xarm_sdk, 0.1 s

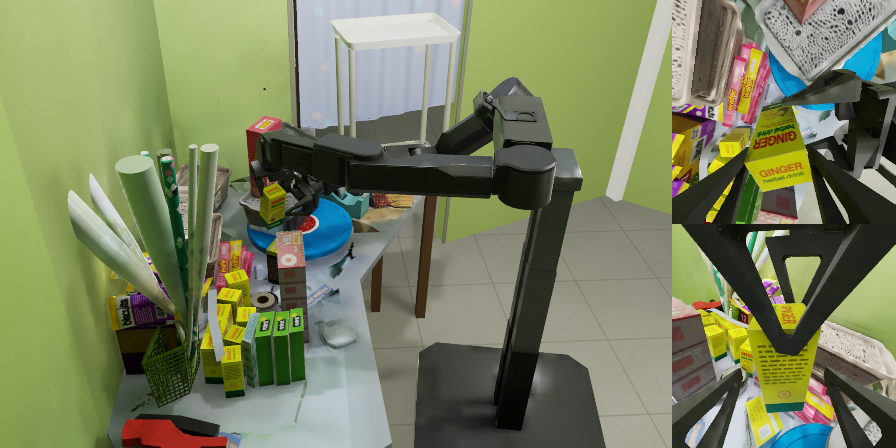R 629 -10 221, 72 67 -17, 69 -69 22, 88. L 646 9 275, 11 -17 -98, -85 -53 0, 60. Camera 230 1564 1254, 12 -82 -56, -99 -15 0
right.set_servo_cartesian([629.5, -9.7, 221.0, 127.7, -74.2, 96.2])
right.set_gripper_position(744)
left.set_servo_cartesian([646.0, 9.5, 275.0, -179.7, -11.8, -58.3])
left.set_gripper_position(513)

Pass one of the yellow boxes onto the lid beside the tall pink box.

right.set_servo_cartesian([630.6, -9.1, 216.7, 131.6, -73.3, 94.4])
right.set_gripper_position(685)
left.set_servo_cartesian([645.8, 9.8, 275.5, -179.7, -12.0, -58.2])
left.set_gripper_position(451)
